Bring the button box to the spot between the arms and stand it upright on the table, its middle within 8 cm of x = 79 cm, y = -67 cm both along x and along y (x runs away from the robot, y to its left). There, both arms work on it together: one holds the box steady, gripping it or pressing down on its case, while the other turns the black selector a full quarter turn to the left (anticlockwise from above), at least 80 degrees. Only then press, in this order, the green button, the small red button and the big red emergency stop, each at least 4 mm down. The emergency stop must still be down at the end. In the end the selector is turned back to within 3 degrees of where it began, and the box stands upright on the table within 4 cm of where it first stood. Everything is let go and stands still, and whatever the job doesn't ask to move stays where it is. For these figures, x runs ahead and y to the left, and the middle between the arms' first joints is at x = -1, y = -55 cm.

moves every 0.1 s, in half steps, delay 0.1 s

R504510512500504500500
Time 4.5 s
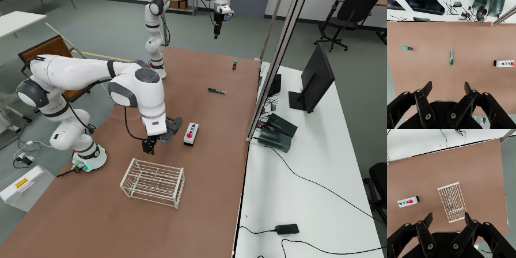C550 R464669363497600497452496412088e355617404 L548662615500600495470495405088e439619656

R508518526498508501500
R520540557497518499500
R526554577494526499500
R529568587492528498500
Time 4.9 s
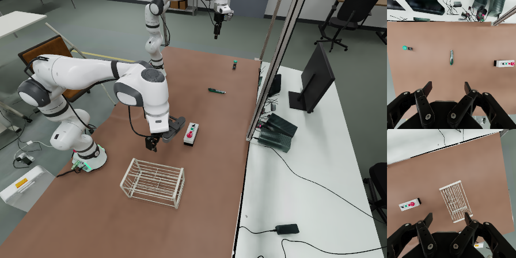C550 R467674371496600496444495418088e355617406 L548662615500600495470495405088e439619656

R530568589492530498500
R529566587493530497500
R530566586493530497500
R531566588493530497500
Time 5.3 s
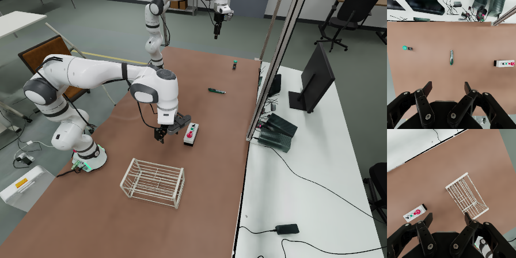C550 R473690392496600492425491435088e358617409 L548662615500600495470495405088e439619656

R532566589492530498500
R532566589491530497500
R531566588492530496500
R531566588494530495500
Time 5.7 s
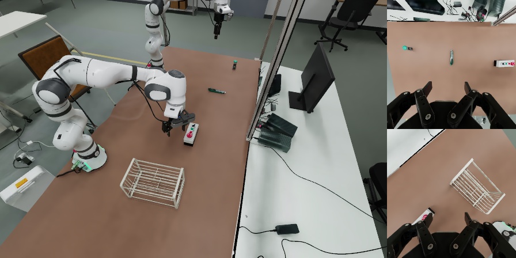C550 R479703410495599488413490451088e364619412 L548662615500600495470495405088e439619656

R532564585493530497500
R534566588492530496500
R535566590492530496500
R532564589492530496500
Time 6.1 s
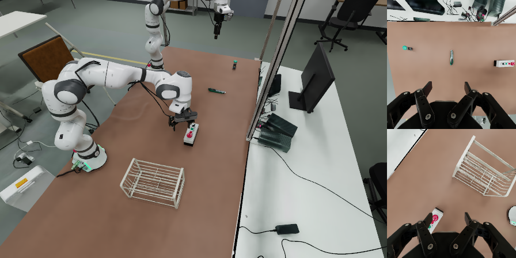C550 R485717428494599484404490472088e374624417 L548662615500600495470495405088e439619656

R534562588492530496500
R537564589492530496500
R535564590494530495500
R534564588493530493500
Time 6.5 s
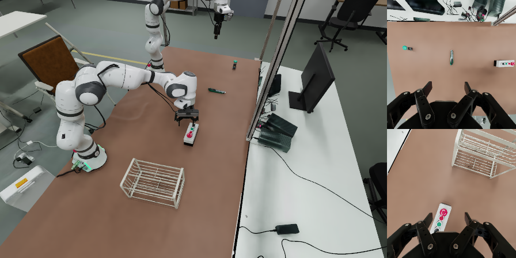C550 R492731448493598481400492495088e385632425 L548662615500600495470495405088e439619656

R534562588491530494500
R534564588491528494500
R535564585492528496500
R526560560494522495500
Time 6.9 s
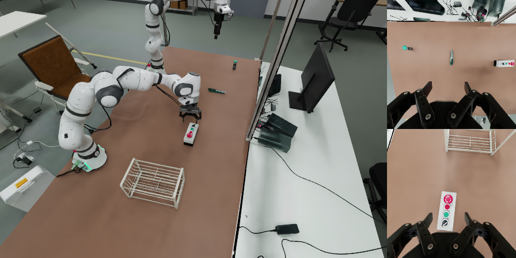C550 R498746466493597477401497517088e396645435 L548662615500600495470495405088e439619656

R520558540495516496500
R508540512498508497500
R506526501
R501506494
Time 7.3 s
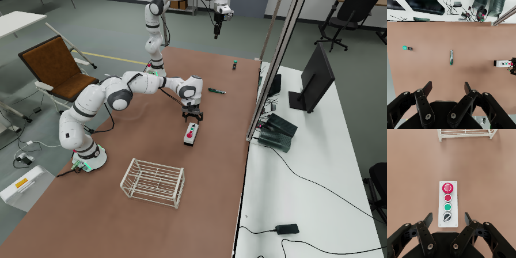C550 R501757474493597475403500526088e401656441 L548662615500600495470495405088e439619656

hold
hold
hold
hold
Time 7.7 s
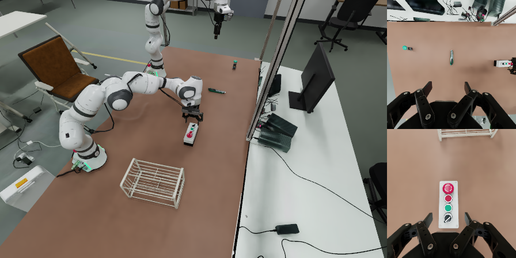C550 R501757473493597475403500526088e401656441 L548662615500600495470495405088e439619656

hold
R501512494
R502524489498502501500
R502548482
R502560482
R499564481
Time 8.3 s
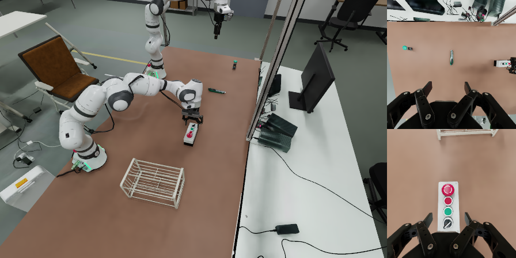C550 R501764470492596474404500527088e402658440 L548662615500600495470495405088e439619656

R498558482
R500538490
R501524494
R502508499
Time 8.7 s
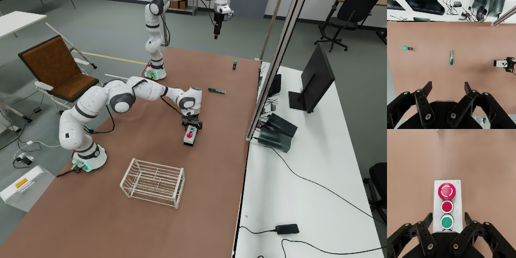C550 R500774467492596474404500527088e403660440 L548662615500600495470495405088e439619656

hold
hold
hold
R502500499502500499460 L499510491499502498500
R502500499503500501460 L495518482498504497500
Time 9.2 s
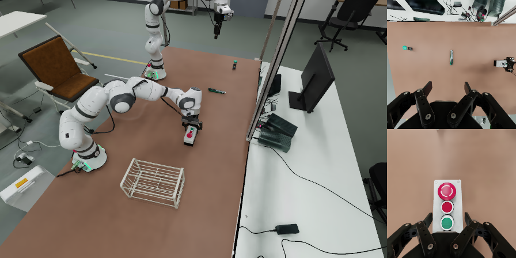C550 R500774467493596474404500527086e404660440 L548662615500600495470495405088e438619656

R499500498501500502460 L489540459493506493500
R498498501501500502460 L484554445489508491500
R499492503500500500460 L477576428488512489500
R499486503500500500460 L476586419488514486500
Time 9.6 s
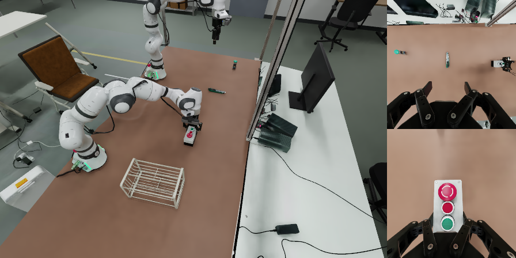C550 R500775467493597475404500527072e404660440 L545671605504599489464492407088e433617656

R508466494500494500460 L476590412487514485500
R517446486500488500490 L477588417486514483500
R545446467500470500490 L478586418486514483500
R566458452500454500490 L477586417486514483500
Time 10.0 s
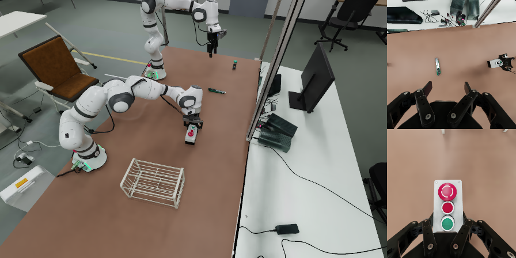C550 R503768465495597475402500519072e403659438 L540689587512597480453488412088e426616656

R586482438500444500490 L475586415487514485500
R594490435500438500490 L479584417487514485500
R596498439500436500490 L481584416488514482500
R597500440502438499490 L480586414488512482500
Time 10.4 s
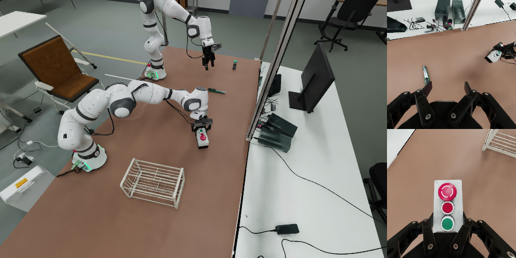C550 R520765453505597475403499476072e407663433 L535707570521593469443486419088e426616654

R586510448502446499490 L477586414488512482500
R573516454502454499490 L480584414488512482500
R543516478500472500490 L481584416489512481500
R523510491500486500490 L480586414489512481500
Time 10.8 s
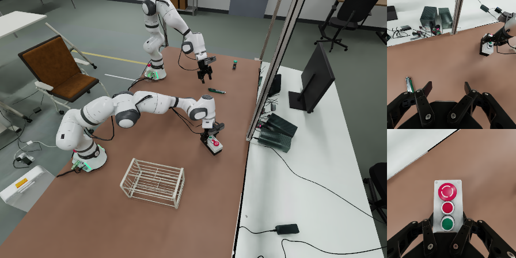C550 R536768442514597479418499443072e413673427 L530725552529587460434488426088e433619647

R506500501 L480584414489512481500
R503494501 L483584415489512481500
R502492499 L481584416491510480500
R502492499 L481582413491510480500
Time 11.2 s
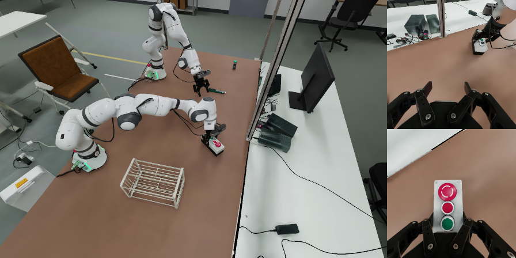C550 R537770442514597480420499440072e414676426 L525743534536579451426492433088e446627635

R502494499 L481578413492510481500
R502494499 L486574420493508483500
R502494499 L493560430495504486500
L487550431496502491500
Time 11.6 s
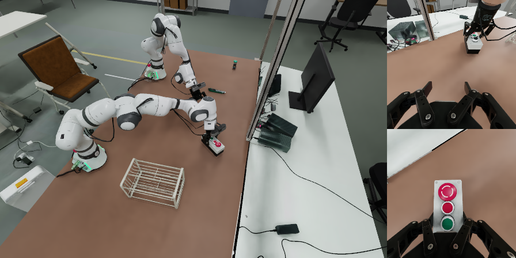C550 R537769442515597479420499440072e414676426 L520761516542571444421499439088e452642616

L489536445
L495528457
L499516474
L496510481
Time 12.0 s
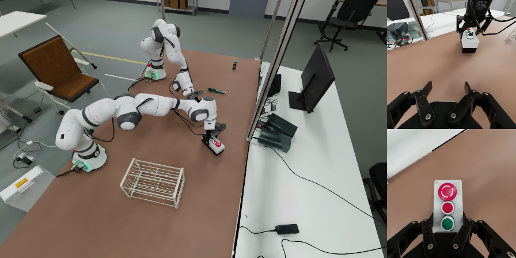C550 R537769442515597479420499439072e414676426 L518767507543570443420500439088e451650607

L500504493
hold
hold
hold
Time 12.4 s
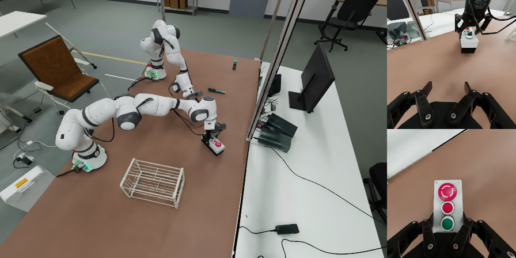C550 R537769442515597479420499439072e414676426 L518768505544570443421500439088e450651606

R500508500
R500514500
R500524500
R503530501501502497490
R503524501
R503516501
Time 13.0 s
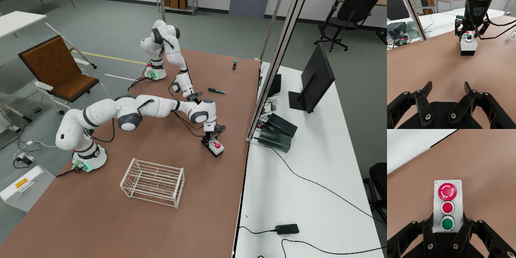C550 R537773442515597480420499440072e414678426 L518768505544570443421500439088e450651606

R502506499
R502506499
R502506499
R502504499
R502504499
R502504499
R502504499
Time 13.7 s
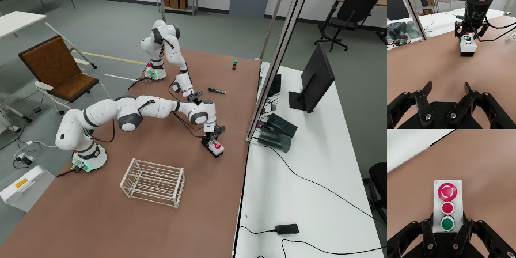C550 R537775442515597480420500440072e414679426 L518768505544570443421500439088e450652606

hold
hold
hold
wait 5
R500502500500500500516
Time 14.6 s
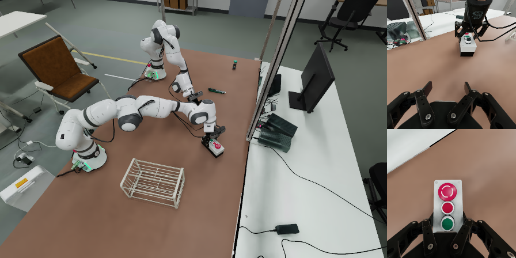C550 R538775442515597479420500440072e414679426 L518768505544570443421500439088e450652606

R500502500500500500516
R500502500500500500516
R499500503500500500510
R498484504503500501500 L500502490
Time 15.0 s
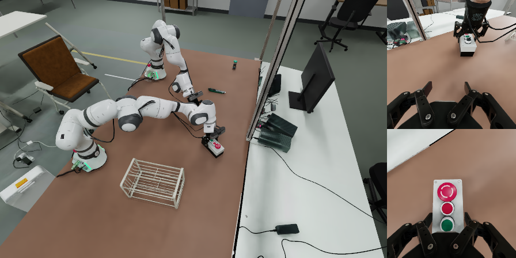C550 R538776441515597479420500440088e415679426 L518768505544570443421500439088e450652606

R495476506505500504500 L502502479
R490460507509500506500 L503506444496502498500
R488450511513502508500 L503506420494502495500
R486454512516516506500 L506512399493500493500
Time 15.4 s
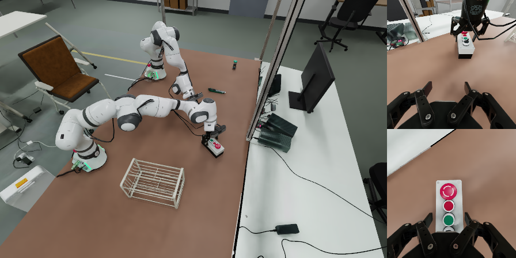C550 R537770443513598484419501441088e414677426 L518768498544568441420500440088e448656602

R486466515519530506500 L507512393494498495500
R487484516521544505500 L509508389494500495500
R485490517522552507500 L514508393494500495500
R487492516521556510500 L521510408492500496500
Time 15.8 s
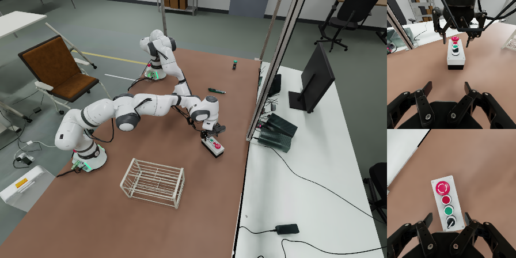C550 R535764446507600495407505464088e414674423 L518770476546563438420500440088e442671592

R485490517520556511500 L523510416492500496500
R490490517518552512500 L533506438495500496500
R489492515516550513500 L538506449496498498500
R492494510511536509500 L535504459496498498500
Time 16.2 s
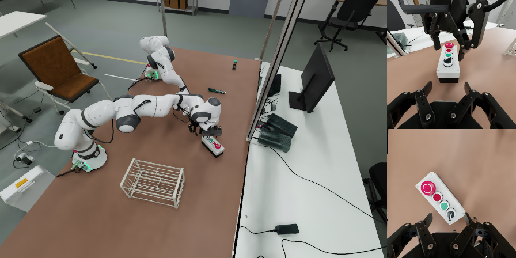C550 R532762450499600509401498510088e414676422 L524772460548559435420500440088e440692587

R495496506506522505500 L533506460495500496500
R495498506504510502500 L527506472
R497498502 L521502481
L514498495
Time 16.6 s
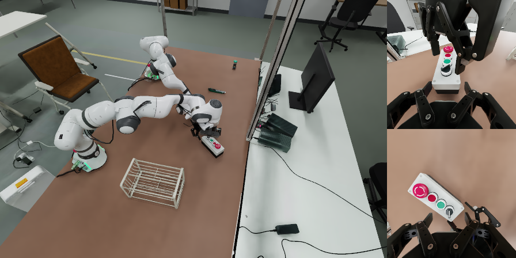C550 R531761450498599512402496520088e415677421 L528773454549556434420500441088e441705587

L506498498
L505502504
L505502504
L505500504
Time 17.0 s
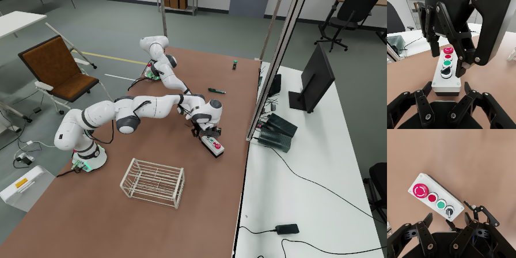C550 R531761450498599513402496520088e415676421 L528773453549557434420500441088e442707588

L505500504
L505500504
hold
hold
hold
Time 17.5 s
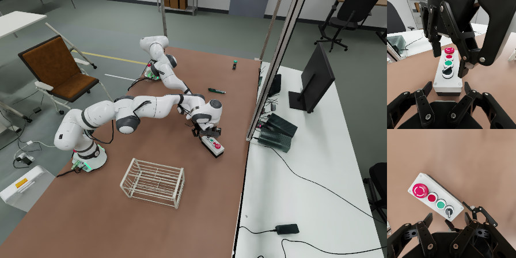C550 R531761450498599513402496520088e415676421 L529773454549557434420500440088e442707588

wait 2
R500502500498500501460 L498498501499498498460
R499504503498500501460 L497498502499498498460
R501506502498500501460 L497500502500498500460
R501506502500500500460 L500500500500498500460
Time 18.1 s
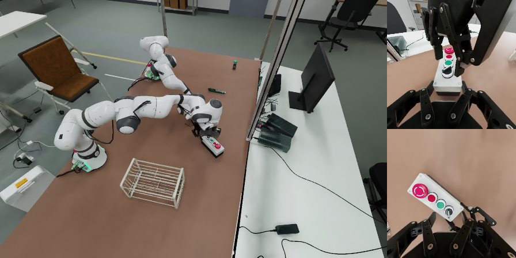C550 R531761451498599512402495519068e415677421 L528773454550556434420500440074e442706588

R502502499500500500460 L503500501500498500460
R502500499500500500460 L503500501500500500460
R501502502500500500460 L502500499500500500460
R501502502500500500468 L500500500
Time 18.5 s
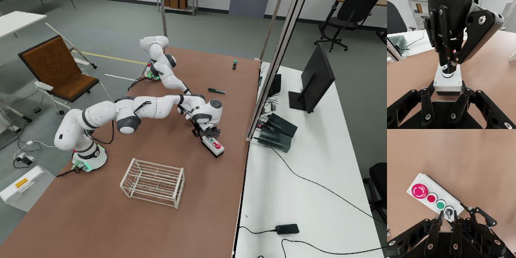C550 R531762450498599512402495519027e415677421 L529773454550556434421500439071e441706588

R501502502500500500478
R500500500500500500489
R500500500500500500493
R500500500500500500493
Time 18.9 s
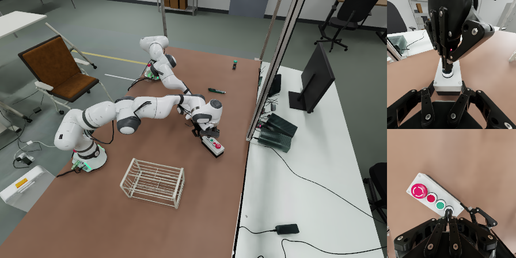C550 R531762451498599512402495519006e415678421 L529773454550556434421500439071e441706588

R500500500500490500493
R500502500501480497493
R500502500501458494493
R500502500502440492493
R500502500502428492493
